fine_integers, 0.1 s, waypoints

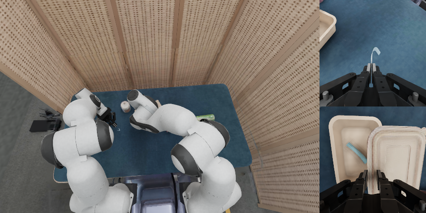R 518 66 123, 11 -19 -98, 40 -89 22, 17. L 449 312 97, -34 -46 -82, -80 60 0, 2. Camera 61 -6 1108, 47 -1 -88, -2 -100 0
51803,6579,12304,28643,6228,976,1694,44938,31227,9705,11459,-23046,3623,200

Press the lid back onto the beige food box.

50774,8450,12104,28611,5779,664,32,44956,31229,9708,11385,-23048,3603,0
